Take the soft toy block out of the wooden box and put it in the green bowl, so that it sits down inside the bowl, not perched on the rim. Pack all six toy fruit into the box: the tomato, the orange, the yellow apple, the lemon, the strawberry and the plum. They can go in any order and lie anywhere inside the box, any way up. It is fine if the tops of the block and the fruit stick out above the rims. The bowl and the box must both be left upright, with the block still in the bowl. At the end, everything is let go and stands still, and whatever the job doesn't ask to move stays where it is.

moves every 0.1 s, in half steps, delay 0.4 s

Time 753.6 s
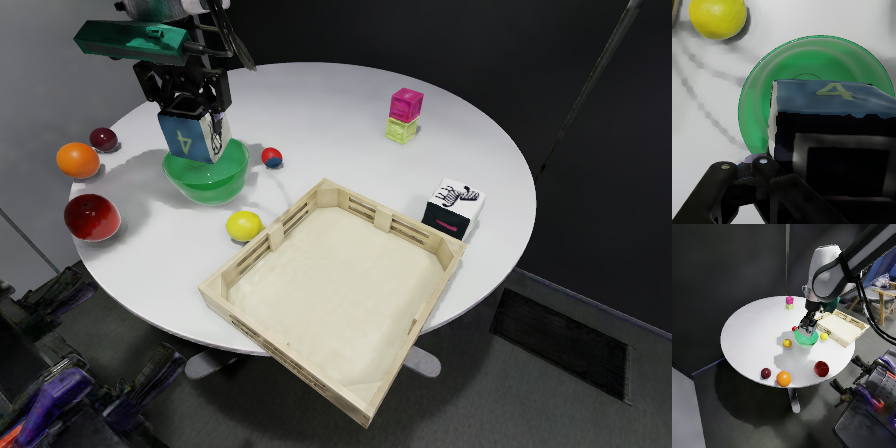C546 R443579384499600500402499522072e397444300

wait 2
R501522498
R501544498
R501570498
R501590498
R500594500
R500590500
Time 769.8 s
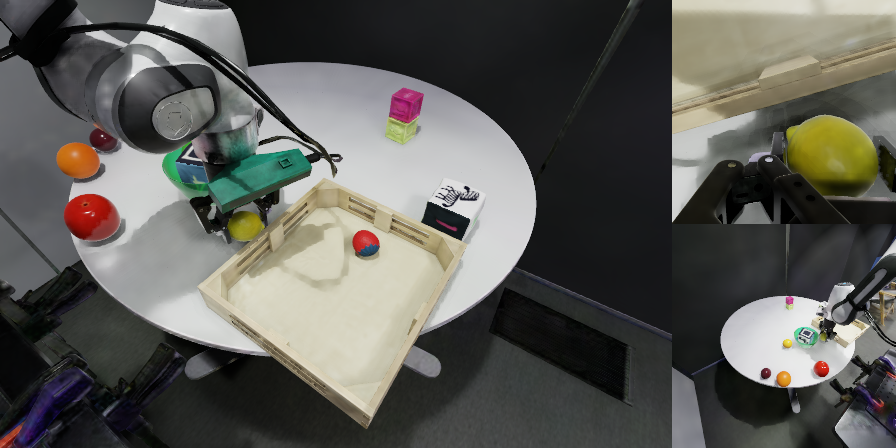C546 R464612354499600499421498439062e421456301

R485418474500502500460
R492374466500504500490
R515356442500514500490
R536356417499522502490
R557400384501532503490
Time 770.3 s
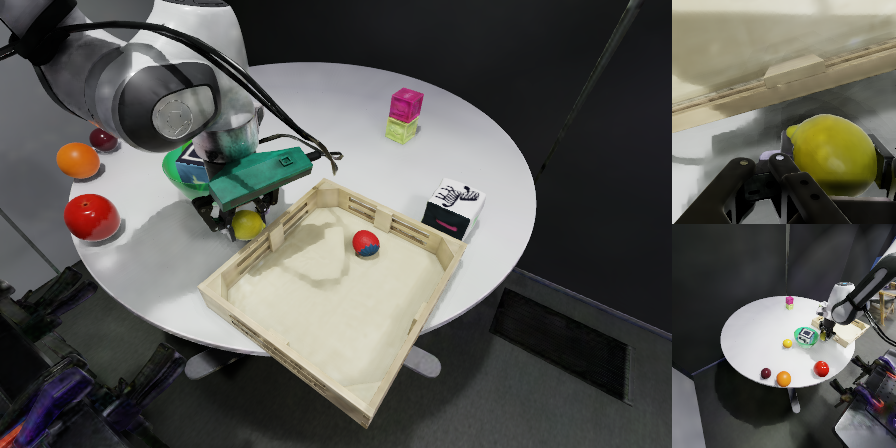C546 R464611355500600499421499439055e420455300

R572444364501538504490
R576502361503538505490
R573540368502536507490
R557564399503528505490
R545580428505522504490
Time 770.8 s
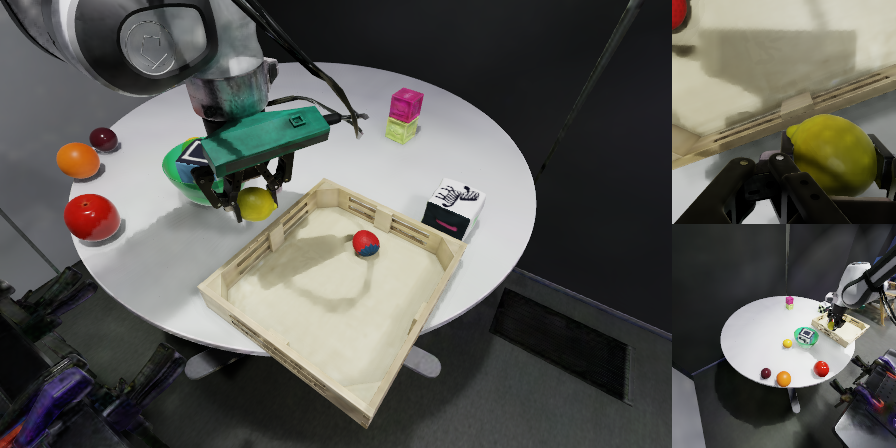C546 R474592345502600499414502449055e414445289

R525578464505512504490
R515572486505506504490
R510556501505502504490
R508542507
R508528507
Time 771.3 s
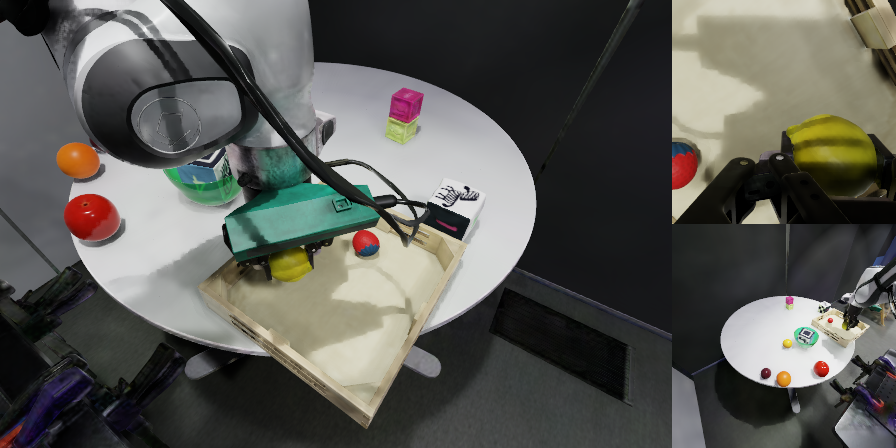C546 R486597323501600497406500467055e420447284

R507520504
R505510504
R506504502
R506500502
R504498501
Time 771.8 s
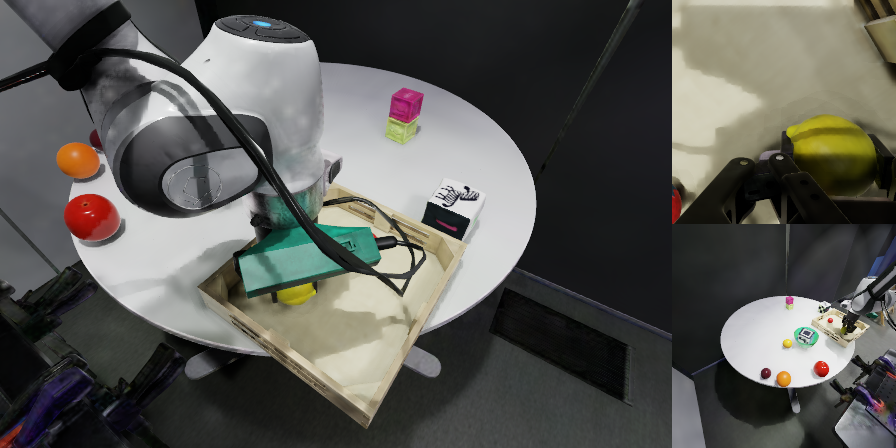C546 R488609321500600498405499470055e427453287

hold
hold
hold
hold
hold
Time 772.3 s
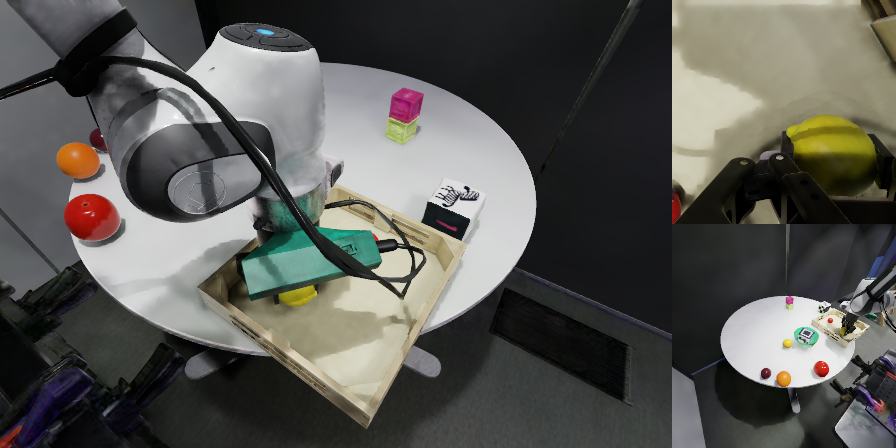C546 R488610322500600498405499470055e428454288

R499500504
R499500504
hold
hold
hold
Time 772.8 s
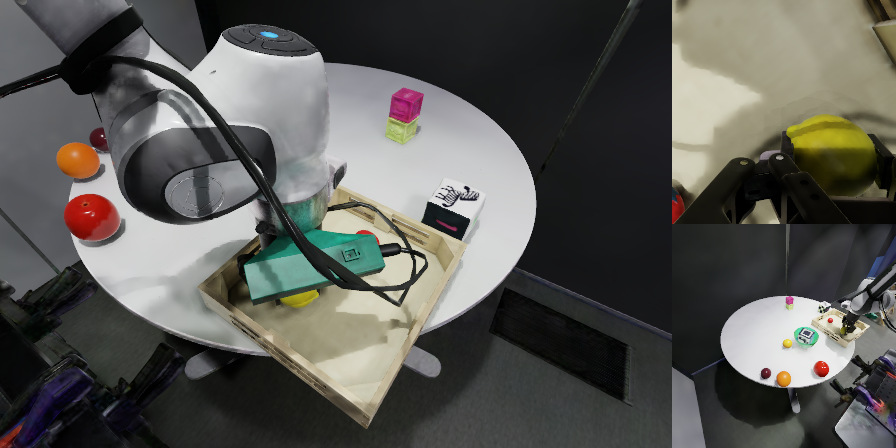C546 R489610321499600500405499470055e428454287

hold
R500500500500500500521
R500500500500500500521
R489478494500500500521
R480456489500500500514
R456418498500502500505
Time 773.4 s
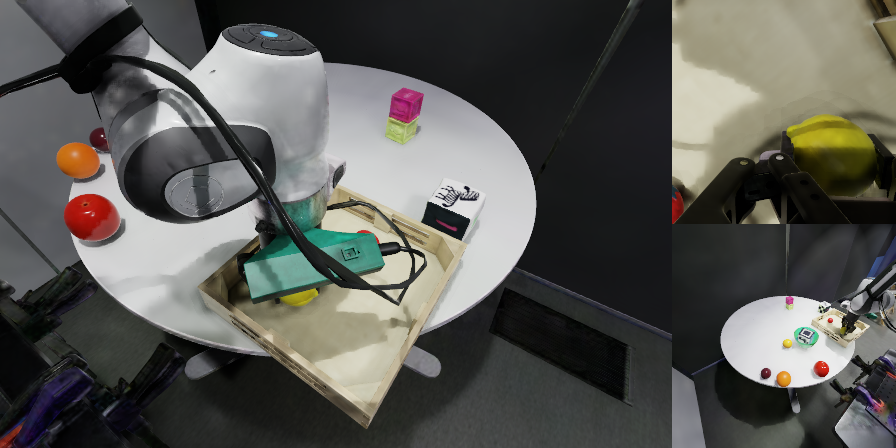C546 R488610322499600500405499470055e428454287

R433382505
R389366522497506501513
R358364533496510501513
R332378543496512501510
R318394547493512502500
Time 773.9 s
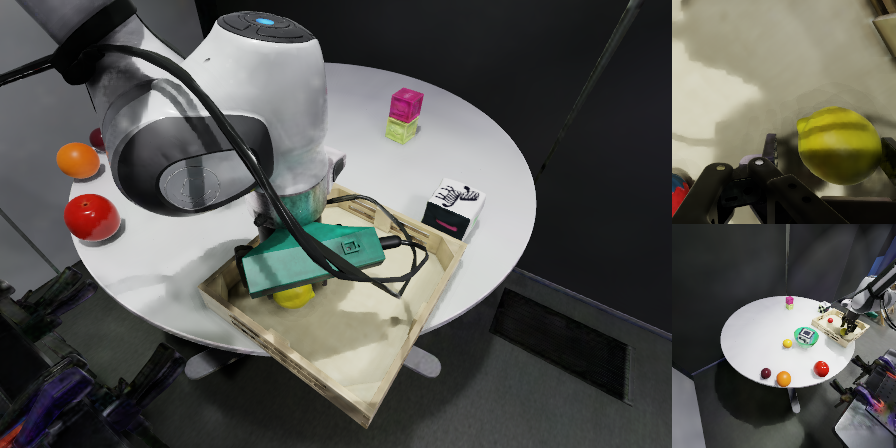C546 R489608322500600501405500470076e427453286

R312412545493514502500
R314424542494516500500
R312436539494516500500
R314444535494516500500
R314454535494516498500
